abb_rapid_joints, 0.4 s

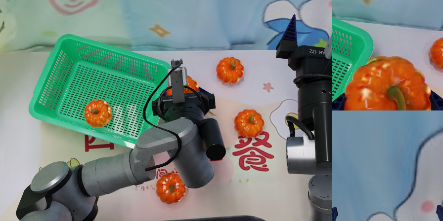R joints -13 -21 -6 -139 5 63 -66, 499 -327 396, 98 -20 -9, -20 -98 1, 103. L joints -53 11 -53 -101 2 96 15, 442 -52 181, 70 -6 -71, 2 -99 11, 84. Camera 167 10 1023, 26 -2 -97, -7 -100 0
T_ROB_R: MoveAbsJ [-12.6,-20.9,-6.3,-138.9,5.2,63.4,-66.1], vmax, fine, tool0;
T_ROB_R: g_MoveTo 103.4;
T_ROB_L: MoveAbsJ [-53.2,11.4,-53.3,-101.5,2.5,95.6,15.1], vmax, fine, tool0;
T_ROB_L: g_MoveTo 83.8;

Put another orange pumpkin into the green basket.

T_ROB_L: MoveAbsJ [-49.9,27.7,-48.0,-107.2,10.1,88.0,18.0], vmax, fine, tool0;
T_ROB_L: g_MoveTo 70.3;
